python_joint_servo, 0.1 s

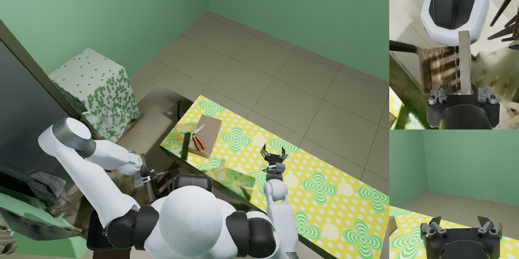R joints -88 58 44 121 40 -22 14, 493 -417 876, 94 -20 -28, -20 -98 3, 90. L joints 112 52 -30 -124 12 -3 11, 296 247 734, 5 -16 -99, -31 94 -17, 60. Camera -102 -11 1965, 52 3 -85, 5 -100 0
right.servo_j([-1.533, 1.004, 0.773, 2.116, 0.693, -0.392, 0.250])
right.gripper.move(0.090)
left.servo_j([1.952, 0.900, -0.523, -2.160, 0.216, -0.044, 0.199])
left.gripper.move(0.060)

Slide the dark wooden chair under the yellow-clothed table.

left.servo_j([1.937, 0.889, -0.498, -2.159, 0.233, -0.055, 0.189])
left.gripper.move(0.059)
